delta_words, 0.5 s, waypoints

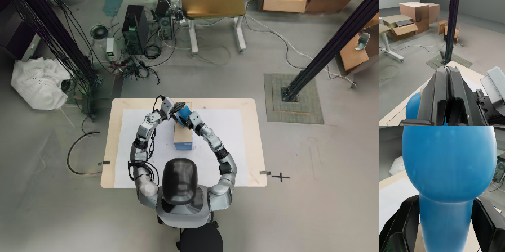R -11 928 426, -68 22 70, 72 2 69, 44. L -15 813 430, 80 15 58, 58 1 -81, 0. Camera 1191, 1 93 37, 100 -2 0

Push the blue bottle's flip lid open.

R close 44 L left 2 up 5 near 13 tipnear 1 cw 1 tipright 1
